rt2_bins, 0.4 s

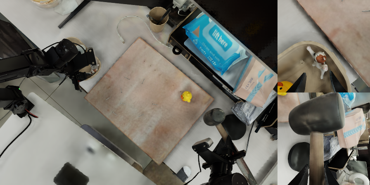R 365 -344 147, 83 24 -50, 55 -21 81, 20. L 261 199 48, 38 -28 -88, -60 -80 0, 36. Camera 180 -122 1022, 14 11 -98, 64 -77 0

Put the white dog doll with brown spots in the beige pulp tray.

0 128 128 128 128 128 128 255 124 131 158 128 129 128 145
